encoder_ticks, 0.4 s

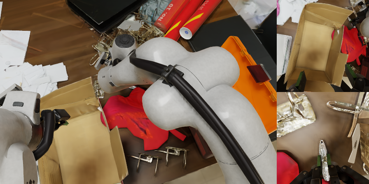R joints 20 51 -6 -100 15 156 -48, 649 -137 21, 9 4 -99, 80 -60 5, 14. L joints -4 -44 -21 -161 -22 136 -29, 360 137 381, 29 -14 -95, 35 -90 24, 88. Camera 73 -13 1049, 44 -15 -89, -33 -94 0
2280,2627,1976,906,2215,3827,1502,14,1998,1551,1814,217,1794,3598,1712,88

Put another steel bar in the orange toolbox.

2249,2446,1971,708,2215,3838,1438,0,1998,1551,1814,217,1794,3598,1712,87
